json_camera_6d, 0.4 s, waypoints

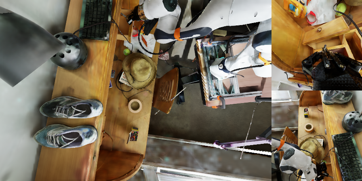R -49 -467 689, -55 -34 76, -59 81 -7, 7. Camera 944, 0 -6 -100
{"arm": {"position": [-0.049, -0.467, 0.689], "rotation": [0.593, 0.485, 0.643, -0.588, 0.806, -0.066], "gripper": 0.007}}

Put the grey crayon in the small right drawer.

{"arm": {"position": [-0.069, -0.479, 0.700], "rotation": [0.602, 0.488, 0.632, -0.598, 0.800, -0.048], "gripper": 0.000}}
